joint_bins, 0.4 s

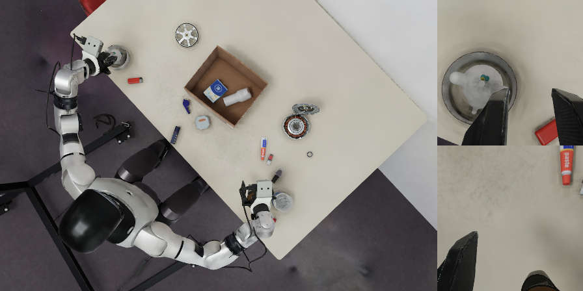R joints -22 -69 -4 18 24 41 73, 306 -293 113, 53 51 -68, 61 -78 -12, 76. L joints -48 60 11 25 -34 85 -16, 358 352 133, 68 1 -74, 17 -97 15, 26. Camera 295 -150 1186, 4 3 -100, 60 -80 0

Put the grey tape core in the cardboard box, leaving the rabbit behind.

162 114 113 136 125 95 145 234 151 147 121 144 101 104 138 81
